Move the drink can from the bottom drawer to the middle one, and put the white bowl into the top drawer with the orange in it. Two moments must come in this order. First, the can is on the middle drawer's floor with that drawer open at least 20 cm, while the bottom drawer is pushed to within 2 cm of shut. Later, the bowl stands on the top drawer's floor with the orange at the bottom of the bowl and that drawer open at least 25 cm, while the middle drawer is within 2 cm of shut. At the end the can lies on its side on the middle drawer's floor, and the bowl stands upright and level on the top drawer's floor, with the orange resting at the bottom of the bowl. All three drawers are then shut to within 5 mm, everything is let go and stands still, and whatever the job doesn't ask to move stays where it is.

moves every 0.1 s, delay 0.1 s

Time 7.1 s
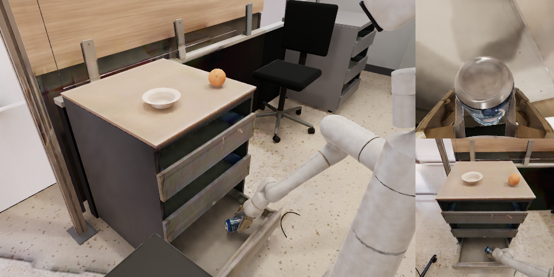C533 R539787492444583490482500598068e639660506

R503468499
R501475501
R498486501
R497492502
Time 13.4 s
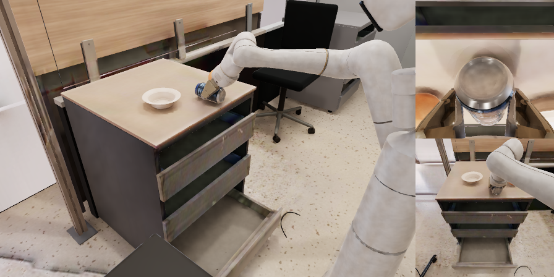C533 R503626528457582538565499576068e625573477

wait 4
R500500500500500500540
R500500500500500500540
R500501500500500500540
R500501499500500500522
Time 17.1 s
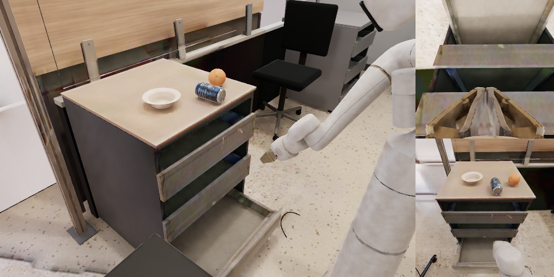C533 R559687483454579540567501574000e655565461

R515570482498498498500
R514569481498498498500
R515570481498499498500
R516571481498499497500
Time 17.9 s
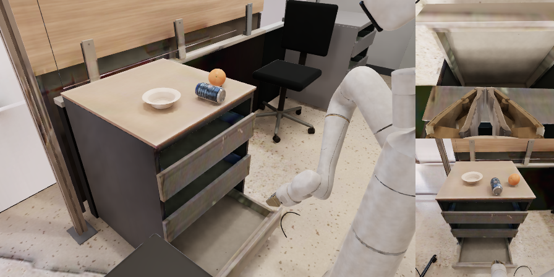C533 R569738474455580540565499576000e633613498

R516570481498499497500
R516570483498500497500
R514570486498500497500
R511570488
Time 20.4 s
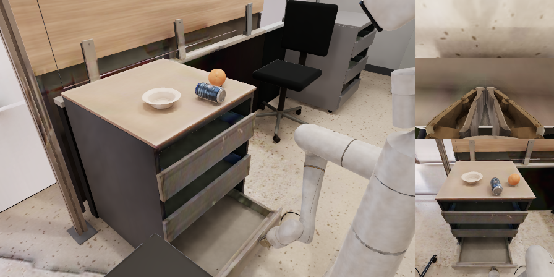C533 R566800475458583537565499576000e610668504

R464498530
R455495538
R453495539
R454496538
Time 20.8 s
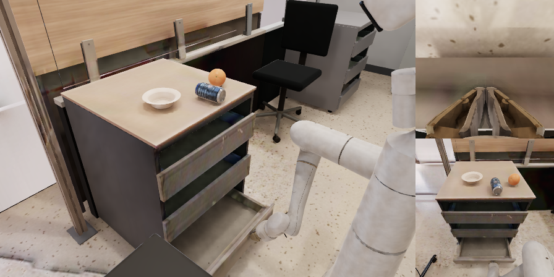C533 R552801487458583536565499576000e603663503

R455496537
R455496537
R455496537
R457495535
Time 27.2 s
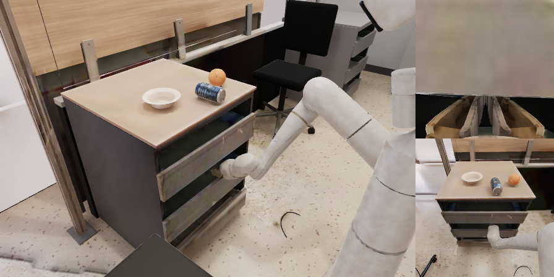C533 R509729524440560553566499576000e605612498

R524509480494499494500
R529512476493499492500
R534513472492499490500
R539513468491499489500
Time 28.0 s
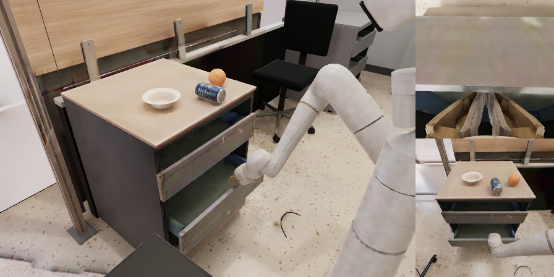C533 R531731504455580540565499576000e611598493

R544506464498499497500
R544506464
R544506464
R537504471
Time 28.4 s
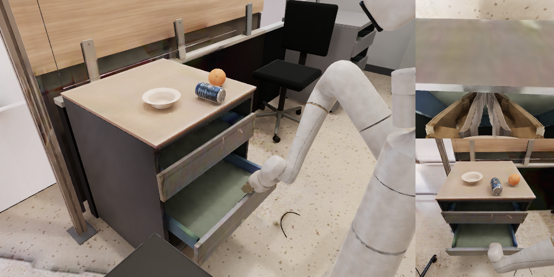C533 R546731491456581540565498576000e617596492

R530503476
R516496488
R506489496
R499476502
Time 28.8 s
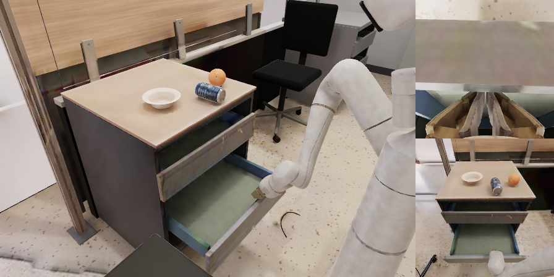C533 R553730486457582538565498576000e621593491

R499469501
R500471502
R500476501
R502487500
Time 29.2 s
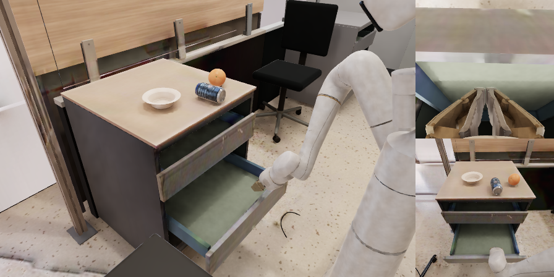C533 R552719486457582538565498576000e625585486

R502495500
R503501499
R502501499
R502501499
R502501499
hold
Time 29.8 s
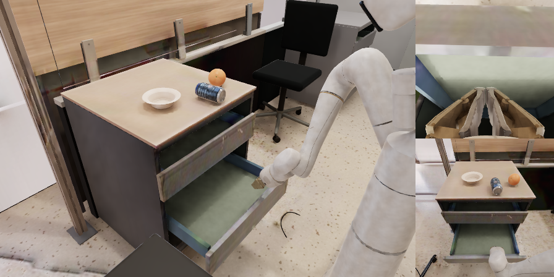C533 R553718486457582538565498576000e626582484

hold
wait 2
R498485501
R497471503
R493450507501499501540
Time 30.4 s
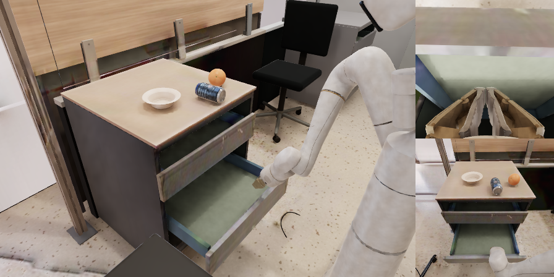C533 R553713486458583537564498576000e630577479

R491439509501499501540
R489431512502499502540
R489430511502499502540
R489429511502498502540
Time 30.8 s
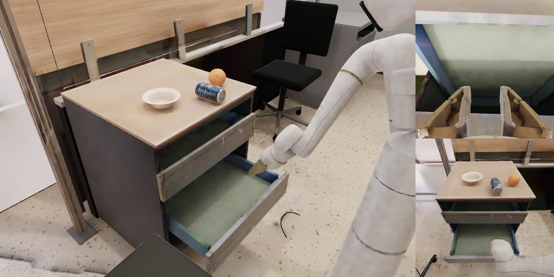C533 R551690489458583536563498578058e641562464

R488428511501498502540
R488428511501499502540
R488428510502499503526
R489429509501498502511
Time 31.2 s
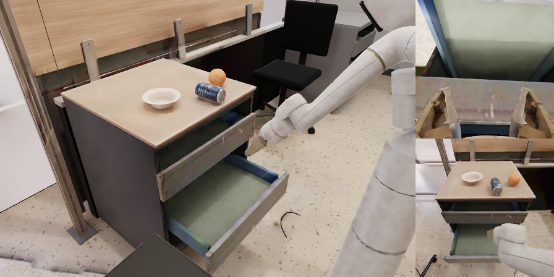C533 R547663492456583535560498580113e652552449

R490430509
R490431510501499502500
R490432509
R487434514501499502500
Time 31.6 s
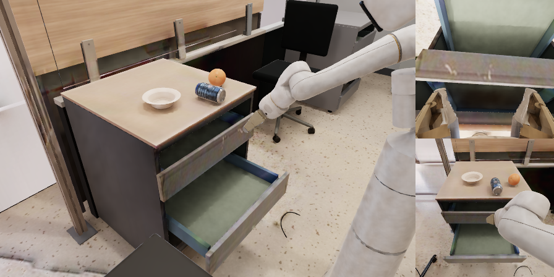C533 R544636495455583534558498581114e658550442

R481435517500498502500
R472445524
R464454530500499501500
R455471535
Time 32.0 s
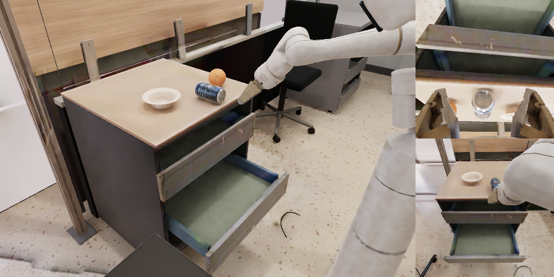C533 R535613504454582533556498583114e654551446

R451482539
R455496535
R460501531
R471503522e468507516
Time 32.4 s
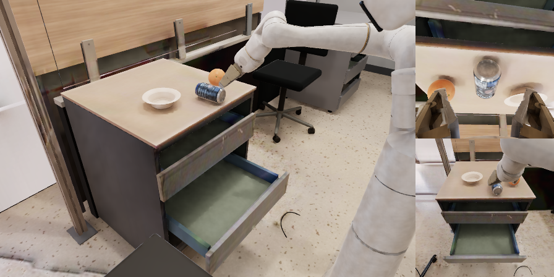C533 R518607519453582533556499583114e640555458

R479503515e476504509
R488500506
R495501501
hold
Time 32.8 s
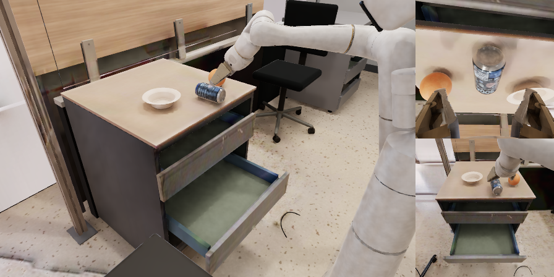C533 R513608522453582533556499583114e632557462

hold
R494510505
R488520509
R485527510
R484528510500499499500
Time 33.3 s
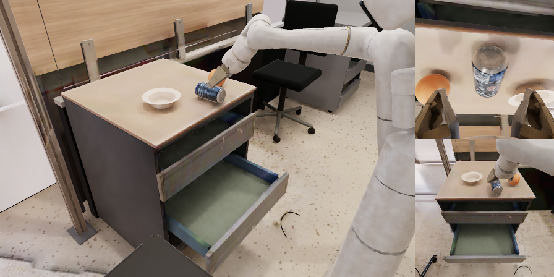C533 R509614525453582533556499583114e629559464

R484528510
R484528510
R487523508
R489518507
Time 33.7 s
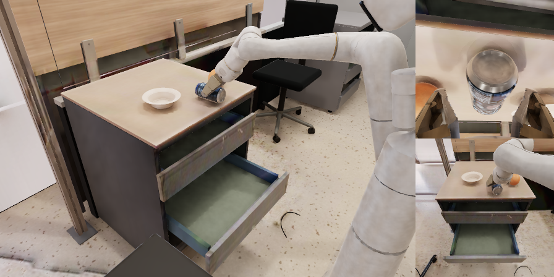C533 R504625529453582533555498583114e624562468

R493509504500499500460
R497503502500499500460
R499500501500500501460
R500500501500500501460
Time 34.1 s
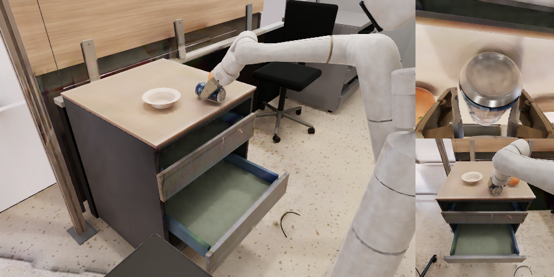C533 R502626530452582532554499584070e622563469

R501501501500500500460
R501501501500500499460
R501501501500500499460
R501501501500501500460
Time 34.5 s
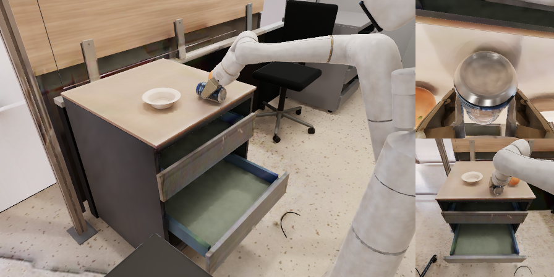C533 R502626530452582532554499584067e622563469

hold
hold
hold
hold
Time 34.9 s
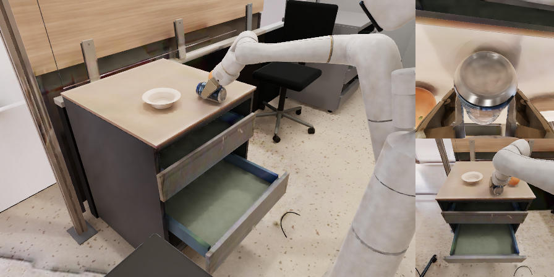C533 R502626530452582532555499584067e623563469

R504490497
R509479493
R510467490
R510460489
R507465491
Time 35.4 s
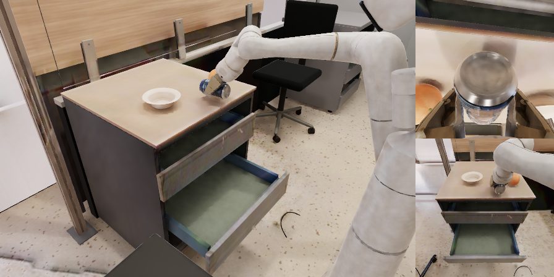C533 R507619527454583532555498583067e625561467

R504472493
R501484496
R498489498
R497493498
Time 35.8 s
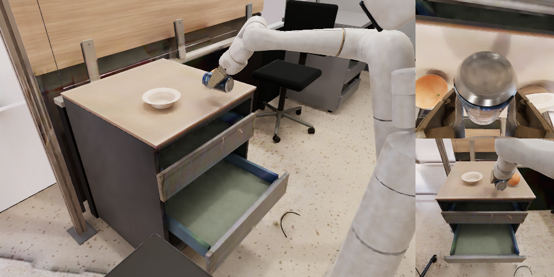C533 R509614526454583532555498583067e628559465

R497493498
R498493499
R498493499
R498493499
R498494499
R498494499
R498495499
R498495499
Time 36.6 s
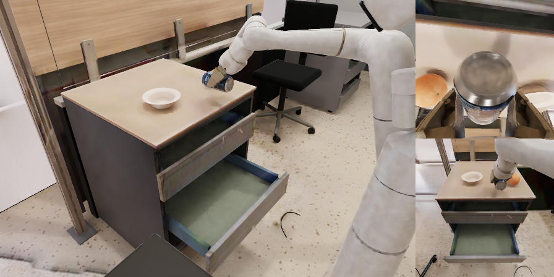C533 R508613525454582532555498583067e628559465

R498495499
R499495499
R499495499
R499497499
R499497499
R499497499
R499497499
R499497500
R499497500
R499498500
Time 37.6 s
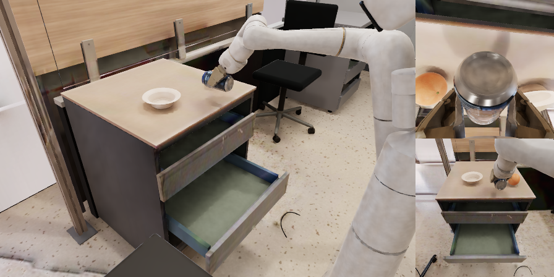C533 R508612525453582532555498583067e629558464

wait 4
R511499490
R522499481
R539498471
R548497466
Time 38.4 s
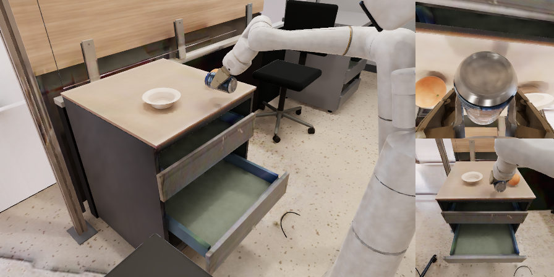C533 R515612518453582532554499584067e637556459

R553497462
R555500461
R551516463
R547530468
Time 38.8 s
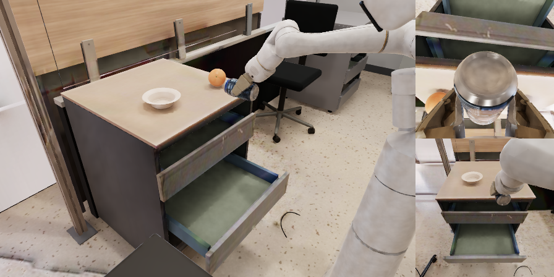C533 R534614501452582532554499584067e654551446

R533550480500502499490
R520560490500503499490
R509569496500503498490
R505571500
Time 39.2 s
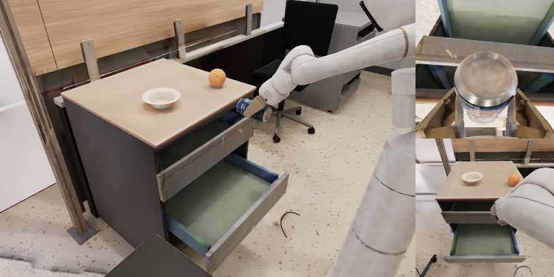C533 R543636495453581534558499582067e659550441

R502573500499501498490
R502573499499502498490
R501574498
R501573499499501498490
